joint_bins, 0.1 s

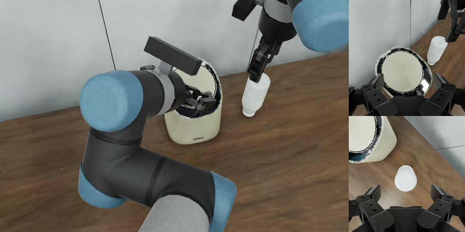R joints -191 -75 85 -100 -89 -53, 612 -230 192, 0 1 -100, 67 -74 -1, 85. L joints -216 -79 111 -166 -99 9, 589 -55 203, 48 -53 -70, -75 -67 -1, 85. Camera 191 76 780, 50 -13 -86, -25 -97 0

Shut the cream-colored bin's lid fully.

done
